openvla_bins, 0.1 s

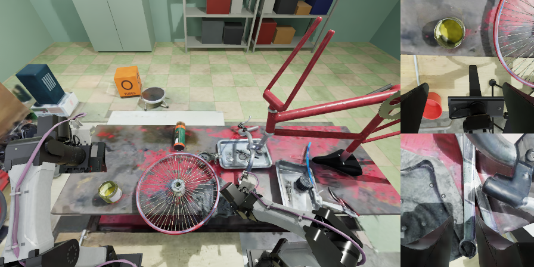R 186 326 836, 21 4 98, 93 30 -21, 25. L -392 128 622, -2 22 97, 100 -2 3, 87. Camera 881, 1 -65 -76

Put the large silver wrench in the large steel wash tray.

128 128 127 128 129 128 73 128 128 128 128 128 128 255
